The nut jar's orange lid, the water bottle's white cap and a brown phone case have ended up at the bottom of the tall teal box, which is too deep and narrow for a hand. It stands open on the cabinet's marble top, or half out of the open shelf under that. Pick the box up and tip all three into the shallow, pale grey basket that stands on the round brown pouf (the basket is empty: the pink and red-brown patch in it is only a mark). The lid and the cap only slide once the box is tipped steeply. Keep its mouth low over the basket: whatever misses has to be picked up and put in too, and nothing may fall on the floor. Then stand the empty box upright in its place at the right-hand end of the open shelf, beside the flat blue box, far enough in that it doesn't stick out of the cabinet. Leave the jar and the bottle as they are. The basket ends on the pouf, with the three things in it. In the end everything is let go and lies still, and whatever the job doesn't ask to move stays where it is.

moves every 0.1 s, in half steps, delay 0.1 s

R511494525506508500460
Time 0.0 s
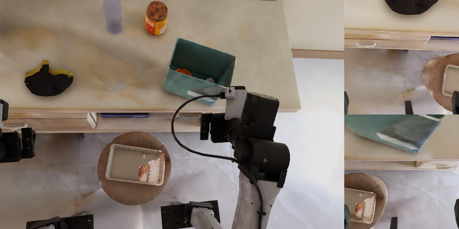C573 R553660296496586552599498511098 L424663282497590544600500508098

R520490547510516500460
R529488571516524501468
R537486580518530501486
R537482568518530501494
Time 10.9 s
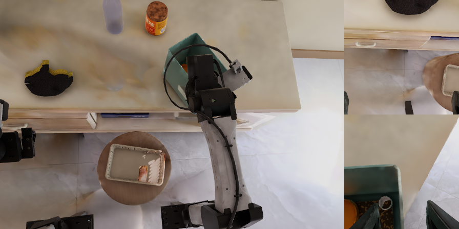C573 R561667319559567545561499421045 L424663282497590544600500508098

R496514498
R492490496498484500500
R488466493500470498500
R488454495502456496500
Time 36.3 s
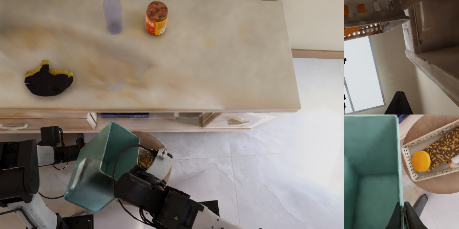C573 R499690261471585544580547463003 L470743284596519522481483597000

R564502511505496488498
R573502515507494484498
R575506517509492480498
R587510516509490476498
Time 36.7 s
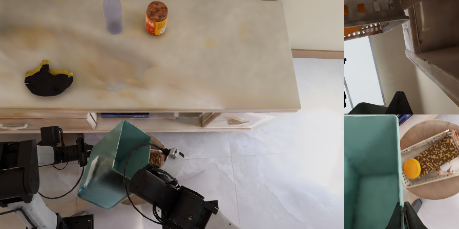C573 R509690263475585546581544462003 L470743284596519522481483597000

R564510511507488480498
R562510511505484482498
R568514511505484480498
R576518511505482478498
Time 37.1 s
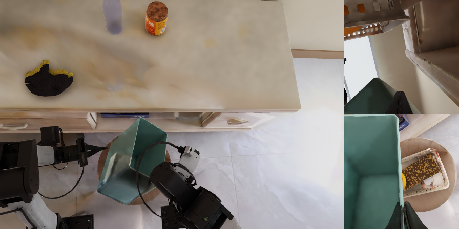C573 R521691266482585550585539464003 L470743284596519522481483597000

R578520509507478478498
R576524507505474478498
R550520502503474482498
R540516506505468484498
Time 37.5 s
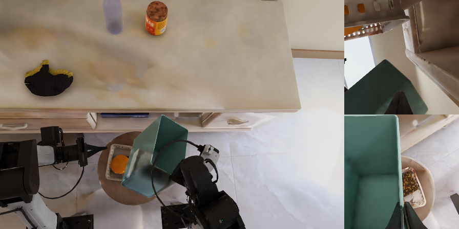C573 R537693268491584554588532465003 L470743284596519522481483597000

R542518510505468488498
R554522510507468488498
R552524510507464486498
R546526510509458488498
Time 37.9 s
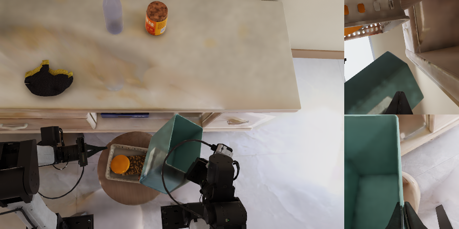C573 R549696270498582557591526467003 L470743284596519522481483597000

R542526512512454491498
R539532514512450493498
R535538516512448495498
R511530515512452499498
